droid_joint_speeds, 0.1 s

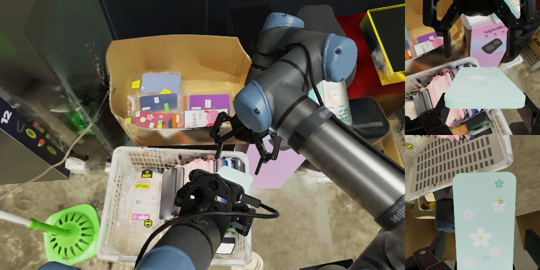R joints -58 -93 -91 -117 135 54, 314 -53 1104, -68 40 -61, -56 -83 8, 88. L joints -118 -53 -125 -54 83 1, 254 -14 1134, 50 -40 -77, -56 -83 7, 76. Camera 110 58 1762, 40 -7 -91, -17 -98 0

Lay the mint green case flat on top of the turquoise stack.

[0.03, 0.03, -0.08, 0.07, 0.02, 0.04, 0.00, 0.00, 0.00, 0.00, 0.00, 0.00, 0.00, 0.59]
